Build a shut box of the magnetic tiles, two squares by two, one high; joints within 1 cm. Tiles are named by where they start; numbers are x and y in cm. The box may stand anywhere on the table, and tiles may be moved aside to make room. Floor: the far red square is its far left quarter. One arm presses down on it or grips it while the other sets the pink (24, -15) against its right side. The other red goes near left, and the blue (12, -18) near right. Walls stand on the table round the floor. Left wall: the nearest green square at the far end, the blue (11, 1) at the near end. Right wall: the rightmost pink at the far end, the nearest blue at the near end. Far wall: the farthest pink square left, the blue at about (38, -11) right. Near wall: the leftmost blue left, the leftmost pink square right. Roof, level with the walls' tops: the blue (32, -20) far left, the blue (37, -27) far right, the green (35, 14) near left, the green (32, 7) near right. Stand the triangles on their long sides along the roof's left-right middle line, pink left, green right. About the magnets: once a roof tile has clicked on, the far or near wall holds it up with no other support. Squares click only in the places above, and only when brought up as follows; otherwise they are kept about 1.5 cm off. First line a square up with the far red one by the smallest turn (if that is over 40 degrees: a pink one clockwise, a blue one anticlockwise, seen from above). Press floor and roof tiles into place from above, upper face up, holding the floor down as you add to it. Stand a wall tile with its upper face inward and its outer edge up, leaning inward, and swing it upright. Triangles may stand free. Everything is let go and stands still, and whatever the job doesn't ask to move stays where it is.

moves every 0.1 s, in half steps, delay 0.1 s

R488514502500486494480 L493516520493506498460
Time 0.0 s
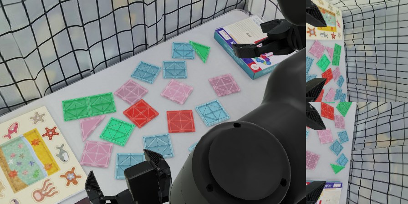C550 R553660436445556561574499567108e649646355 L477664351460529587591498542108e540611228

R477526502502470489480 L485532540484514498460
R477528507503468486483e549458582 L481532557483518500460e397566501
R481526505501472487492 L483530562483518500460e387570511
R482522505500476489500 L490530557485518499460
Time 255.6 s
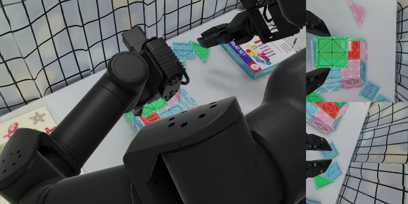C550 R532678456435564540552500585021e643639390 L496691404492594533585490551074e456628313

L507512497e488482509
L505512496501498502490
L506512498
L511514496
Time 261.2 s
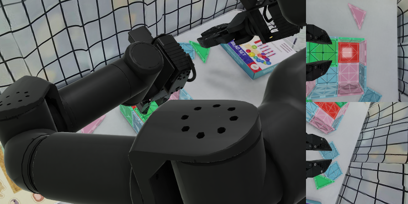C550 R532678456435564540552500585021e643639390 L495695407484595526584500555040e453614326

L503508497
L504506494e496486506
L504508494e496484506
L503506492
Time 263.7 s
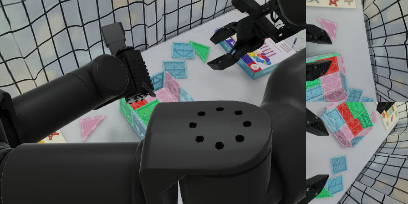C550 R535684445432572516515492599088e653624399 L474685411483582554594496535040e442601310

R509516479503478490500 L431484509518514508500
R511518479503476490500 L427484511518514508500
R510516477503474490500 L425482512519514510500
R510516481503478492500 L433486509516512509500e498502456
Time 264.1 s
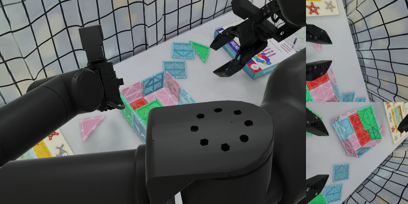C550 R537687441434575507499490599088e654620402 L463682414486574566597497524040e440598301

R510518477503474490500 L443488507516510507500e499506464
R514522469502468489500 L445488508515510505500
R514522469504466488500 L464492505508504503500
R514522469504466488500 L484500498
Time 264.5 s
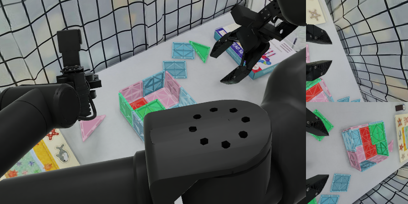C550 R539690435439579496478488597088e653617405 L451678416490565575599499514040e440598294

R514522469504466488500
R514522469504466488500
R514524469503466486500
R511522468504466488500
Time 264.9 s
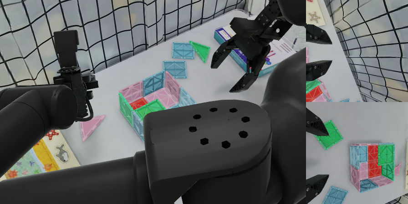C550 R543695428451585483451489586088e651616407 L449678416489565576599500515040e440598294

R509520467504464488500
R511522468504464488500
R509522469502466489500
R511522468502466489500
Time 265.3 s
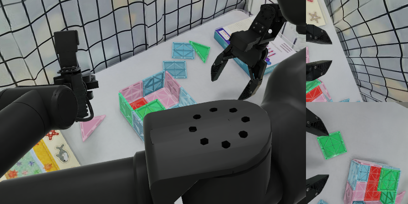C550 R545699422463590475431492572088e648617409 L449679416489565576599500515040e440598294

R505512481502480493500
R502512484502484495500
R506516483503480492500
R505516479502478493500
